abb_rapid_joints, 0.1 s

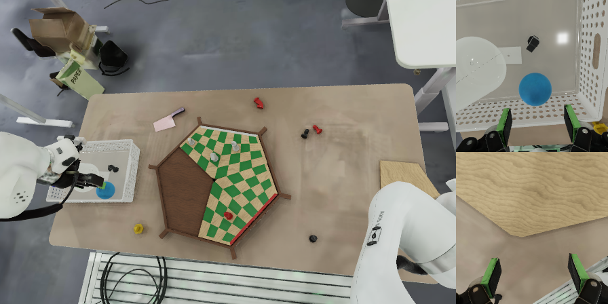R joints -69 -34 55 -150 39 120 7, 383 -489 62, 1 9 -100, -75 -66 -6, 82. L joints -3 -14 2 -140 1 126 0, 450 399 102, 0 0 -100, 0 -100 0, 67. Camera 296 -200 853, 33 21 -92, 8 -98 -19
T_ROB_R: MoveAbsJ [-69.0,-34.3,54.8,-149.8,38.7,119.7,6.6], vmax, fine, tool0;
T_ROB_R: g_MoveTo 82.0;
T_ROB_L: MoveAbsJ [-3.3,-14.0,2.1,-139.5,0.7,125.9,0.2], vmax, fine, tool0;
T_ROB_L: g_MoveTo 66.8;

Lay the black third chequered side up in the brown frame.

T_ROB_R: MoveAbsJ [-72.1,-24.8,43.9,-144.6,38.2,109.6,-7.0], vmax, fine, tool0;
T_ROB_R: g_MoveTo 78.0;
